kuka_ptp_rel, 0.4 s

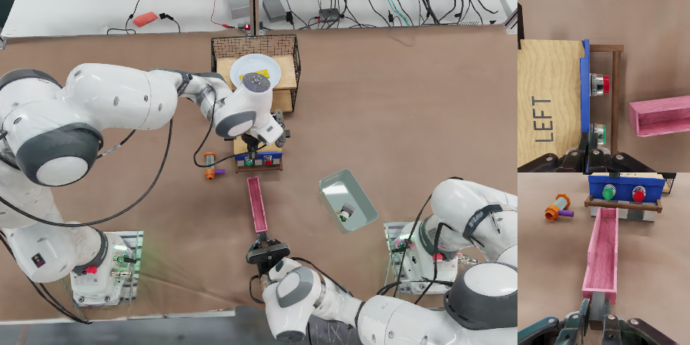R joints -23 -51 130 -126 -30 144 131, 30 3 31, 81 12 -58, 17 -99 3, 15. L joints -53 21 -5 -115 2 133 28, 302 31 115, -3 5 -100, -100 -5 3, 0. Camera -185 17 1055, 40 -1 -91, -4 -100 -1

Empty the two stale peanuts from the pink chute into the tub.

R: PTP_REL {A1 -0.04, A2 0.06, A3 0.02, A4 -0.08, A5 -0.27, A6 0.02, A7 0.11}
R: GRIP(0.4)
L: GRIP(0.0)
